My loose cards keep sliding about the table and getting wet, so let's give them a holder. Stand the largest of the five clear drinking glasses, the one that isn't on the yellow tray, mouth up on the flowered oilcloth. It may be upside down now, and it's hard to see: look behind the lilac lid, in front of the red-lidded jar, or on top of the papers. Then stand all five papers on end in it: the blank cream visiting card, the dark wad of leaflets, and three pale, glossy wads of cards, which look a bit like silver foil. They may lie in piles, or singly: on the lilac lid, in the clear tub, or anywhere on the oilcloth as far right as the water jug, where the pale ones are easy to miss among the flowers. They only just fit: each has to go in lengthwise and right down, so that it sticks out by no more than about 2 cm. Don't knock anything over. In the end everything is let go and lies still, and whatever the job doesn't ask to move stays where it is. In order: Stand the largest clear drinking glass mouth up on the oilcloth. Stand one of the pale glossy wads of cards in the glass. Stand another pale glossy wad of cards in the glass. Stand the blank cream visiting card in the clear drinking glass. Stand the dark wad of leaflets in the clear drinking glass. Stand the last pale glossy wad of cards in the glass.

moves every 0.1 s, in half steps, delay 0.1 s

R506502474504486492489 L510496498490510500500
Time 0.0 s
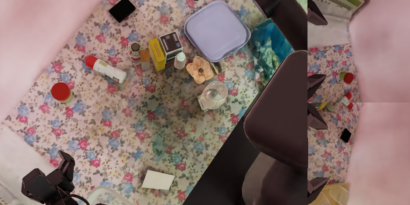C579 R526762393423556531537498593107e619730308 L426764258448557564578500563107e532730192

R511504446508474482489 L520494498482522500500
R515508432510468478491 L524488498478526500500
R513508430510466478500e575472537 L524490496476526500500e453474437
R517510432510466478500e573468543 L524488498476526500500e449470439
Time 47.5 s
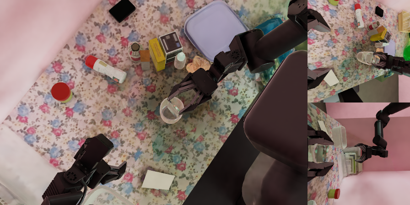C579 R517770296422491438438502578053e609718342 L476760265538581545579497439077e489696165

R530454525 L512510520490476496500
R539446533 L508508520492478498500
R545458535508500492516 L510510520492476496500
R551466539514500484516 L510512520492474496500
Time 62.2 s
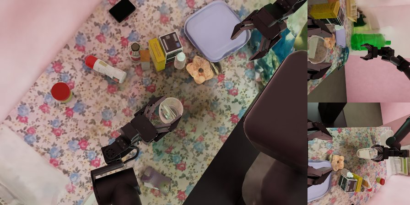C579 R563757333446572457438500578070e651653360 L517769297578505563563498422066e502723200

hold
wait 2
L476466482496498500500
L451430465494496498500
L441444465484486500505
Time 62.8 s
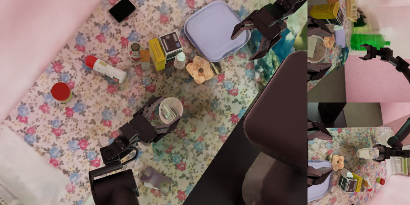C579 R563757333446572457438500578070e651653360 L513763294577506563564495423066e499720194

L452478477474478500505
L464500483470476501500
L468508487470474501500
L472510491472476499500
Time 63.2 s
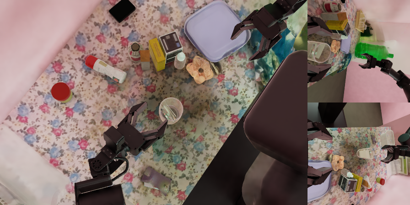C579 R563757333446572457438500578070e651653360 L504762291564521574576481438070e494711180

L474512490472476499500
L472514493470476501500
L474514490470476501500
L476512490472476499500e498480474
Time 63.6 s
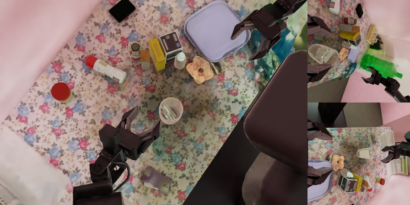C579 R563757333446572457438500578070e651653360 L498766290551537578586469459070e492706173

L476510488472476499500e500484478
L480512486470474499500
L482512484470474501500
L486512482472476501500
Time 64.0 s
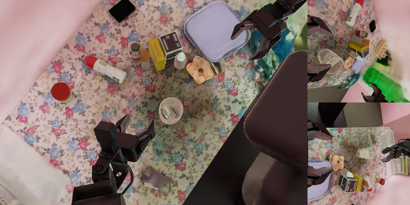C579 R563757333446572457438500578070e651653360 L494769287536554576591462484070e491703170

L486512480472476499500
L488512478470476499500
L488512476470476501500
L492510476472476501500
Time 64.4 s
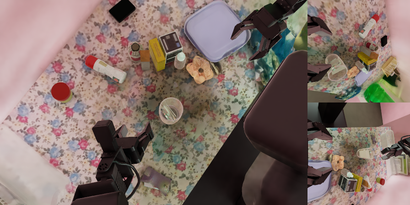C579 R563757333446572457438500578070e651653360 L491773282523570568591460510070e490701169

L494512474472476501500
L499512472472476499500
L501512470472476499500
L503514466472476499500
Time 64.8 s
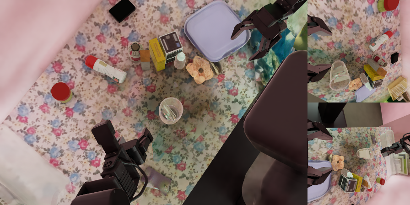C579 R563757333446572457438500578070e651653360 L490776275512583554587465535070e491702169

L507514464472476499500
L509514460472476499500
L511516458472476499500
L513518454470476499500e522522502
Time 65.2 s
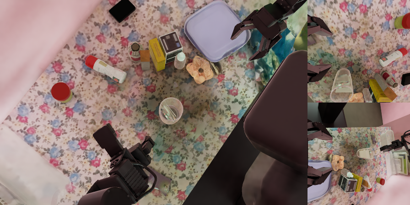C579 R563757333446572457438500578070e651653360 L491780266504593537579474556070e493705170

L513518456470474497500e524522502
L515516456472474497500
L513516454472474499500
L515522454470474499500
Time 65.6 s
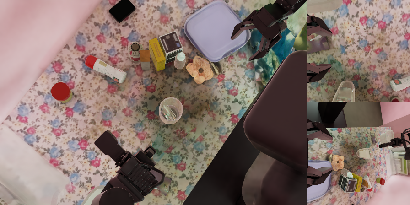C579 R563757333446572457438500578070e651653360 L493783256500599516566488574070e497708170

L517524460474478496500
L514518474484486496500
L506520486492492498500
L504526494496496500500
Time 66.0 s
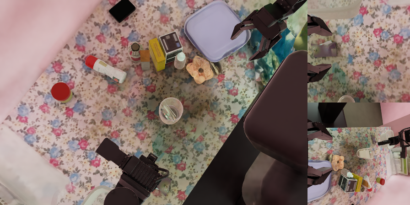C579 R563757333446572457438500578070e651653360 L495787251500600503557497582070e499710170

L504526496e492498506
L504520498498498500500e488496504
L496516494496498502500
L496514496
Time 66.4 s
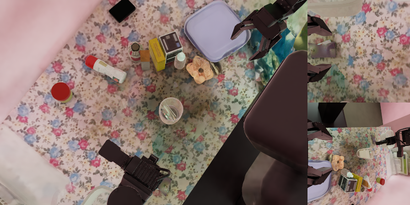C579 R563757333446572457438500578070e651653360 L496791250500600501556499583070e498710171

L500514498498498500500
L500514500
L500512500
L498506500
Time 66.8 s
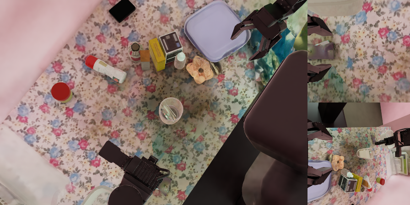C579 R563757333446572457438500578070e651653360 L496794249500600500555500583070e498711172

Le490494502
Le490494502
hold
hold
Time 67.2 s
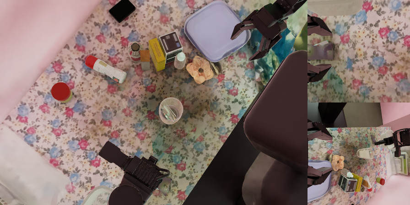C579 R563757333446572457438500578070e651653360 L495794249500600500555500583070e498710173

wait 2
L500506502494498490492
L500514504490496482492
L494518506490496484493
L494516506494498492500
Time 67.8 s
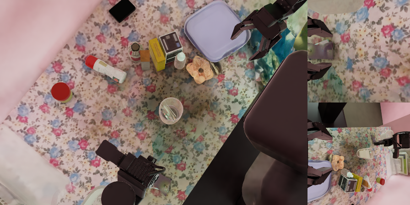C579 R563757333446572457438500578070e651653360 L496796249509599495553499585063e496711176

L496516504496500496500
L500516502e486496514
L502514502498500496500e484494512
L498508498498500498480
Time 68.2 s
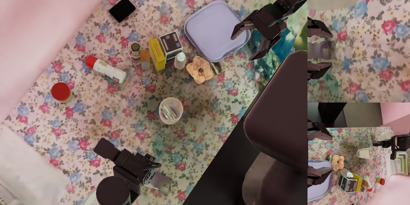C579 R563757333446572457438500578070e651653360 L496799250512599493553499585062e495712179

L496504498498500500480
L500502498500500500486
L500502498500500500492
L500502498500500500492
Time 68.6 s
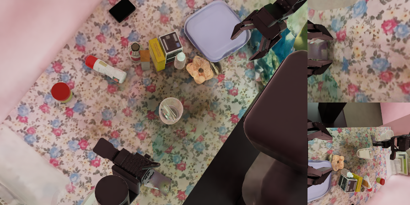C579 R563757333446572457438500578070e651653360 L495800250512599493553499585050e494712180

L500502498498500500492
hold
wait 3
L500458508504506504490
L500414518508510506490
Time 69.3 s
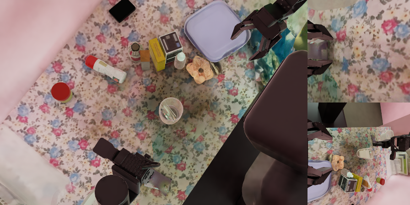C579 R563757333446572457438500578070e651653360 L496797250511599492554500584050e493711179

L499412540518518510490
L495432550522526514490
L499442554522530516490e476480504
L499442554524528516490e474478506
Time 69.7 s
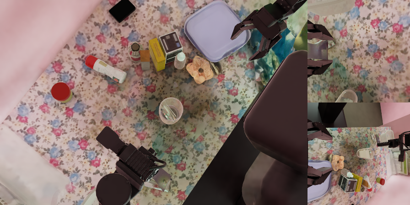C579 R563757333446572457438500578070e651653360 L496783259503600505567494574050e491708178

L499442552524528516490
L499442552522528516490
L501442554522530516490
L501442558524530516490
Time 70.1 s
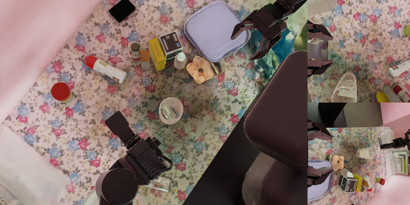C579 R563757333446572457438500578070e651653360 L496772269495598520581492558050e487705179

L501440558524528514490
L501440556524528514490
L499442554524528516490
L503444552524528514490
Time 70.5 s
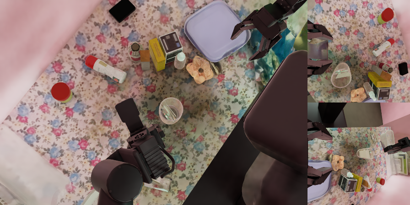C579 R563757333446572457438500578070e651653360 L496761279491592538592493539050e484703181

L507452546526528510490
L507456542526530508490
L509466530524528506490
L510470526526528504490
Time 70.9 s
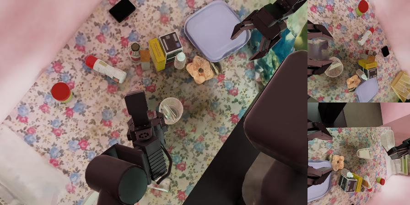C579 R563757333446572457438500578070e651653360 L498753288496583555598493517050e483701180

L516478520526528500490
L518482516524528498490
L520488512524528496490
L520490510524528494490
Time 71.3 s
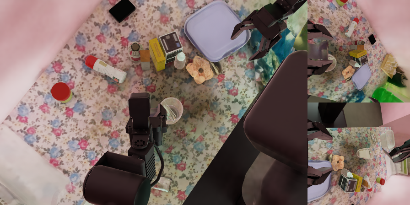C579 R563757333446572457438500578070e651653360 L500749293510571570599491495050e483697175

L522496504522526494490
L520500504522526494490
L520504502522526492490
L518504502524526490490
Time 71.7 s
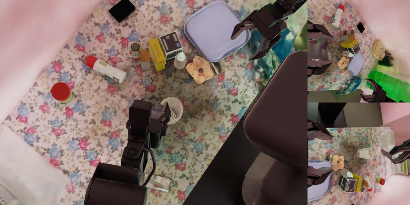C579 R563757333446572457438500578070e651653360 L505747295529557577596489473050e484695170

L520506502522526490490
L520508500522526490490
L522504504524526490490
L520506504524526490490
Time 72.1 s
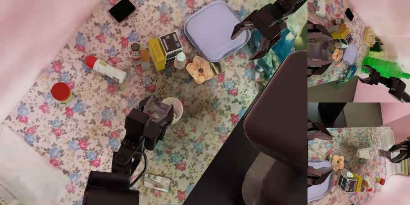C579 R563757333446572457438500578070e651653360 L509747295548540578587489452050e486698171

L520504506524528490490
L520504506522526490490
L518502508522524492490e521544534
L516502508520522494490e521542534
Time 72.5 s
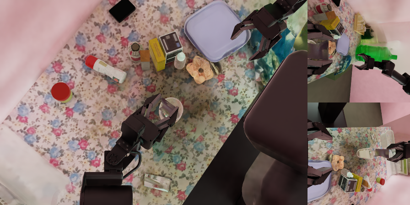C579 R563757333446572457438500578070e651653360 L514748295566524571575493434050e489705176

L510500508516514494490
L510500506516514492490
L512498506518518492490
L512500508516518494490
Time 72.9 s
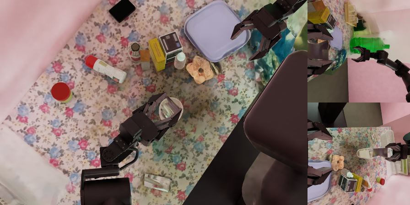C579 R563757333446572457438500578070e651653360 L517748295575513565565498424050e491711182

L506498508508508496490
L500496506
L498496502
hold
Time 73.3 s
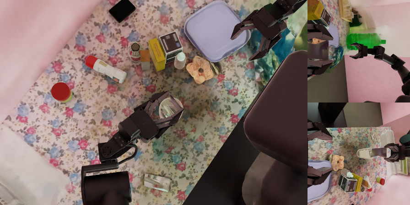C579 R563757333446572457438500578070e651653360 L517748296578509562562499422050e493714186

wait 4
L498510502
L496522502
L498540502
L502550500
L506556500
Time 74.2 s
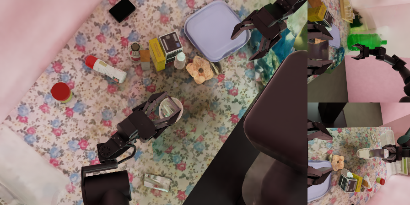C579 R563757333446572457438500578070e651653360 L516754296578509562563500422050e494716189

L506552500
L504534500
L504528500
L504528500
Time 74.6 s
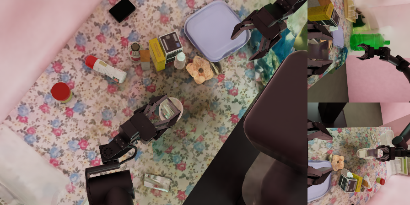C579 R563757333446572457438500578070e651653360 L516762296578509562563499422050e497719193

L504530500
L504524500
L504516500
L504512500
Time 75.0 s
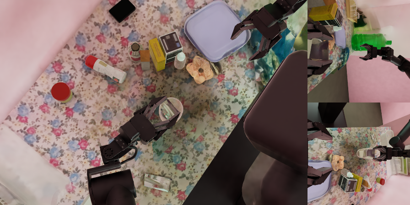C579 R563757333446572457438500578070e651653360 L516766297577509563563499422050e499720196

L504514500
L504518500
L504518500
L504514500
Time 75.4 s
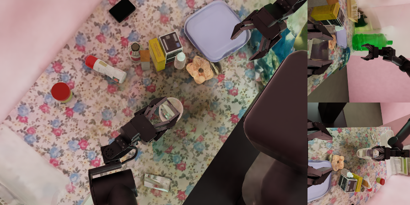C579 R563757333446572457438500578070e651653360 L517769297578509563563499422050e500721198

L504508500
hold
hold
hold
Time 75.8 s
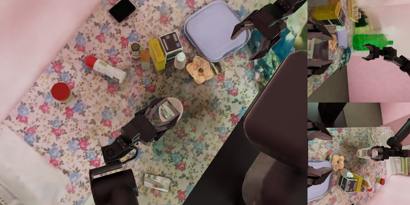C579 R563757333446572457438500578070e651653360 L517770297577509563563499422050e500722199

L502500498500500500514
L502500500500500500513
L500500500498500500510
hold
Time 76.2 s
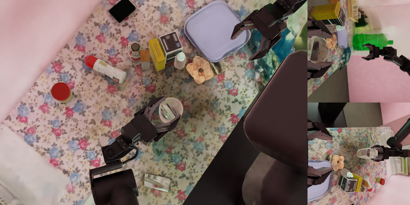C579 R563757333446572457438500578070e651653360 L517770297578509562563499422061e500722199

hold
hold
hold
L478466480
L457430459500502504500
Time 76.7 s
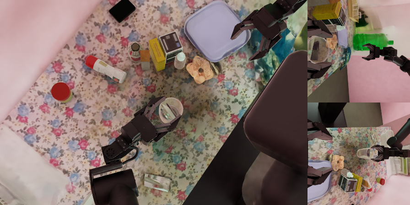C579 R563757333446572457438500578070e651653360 L516768296578509562562498422061e498720196

L459446445498508518500
L475478444495514530500
L491502450493516534500
L497512456493516534500
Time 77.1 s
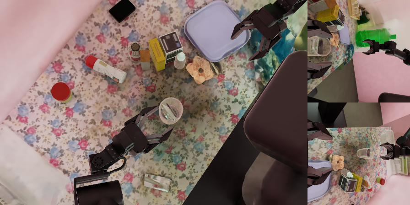C579 R563757333446572457438500578070e651653360 L511762285580525555555506417061e492712185

L503518460493518532500
L503518460493518532500
L503518460493516532500
L503518460495516532500
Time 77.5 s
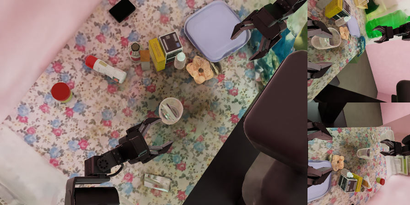C579 R563757333446572457438500578070e651653360 L512766277577547543542513410061e488706180

L505518460495516532500e498480474
L505518460493516532500
L507518460493516532500
L505518460493516532500
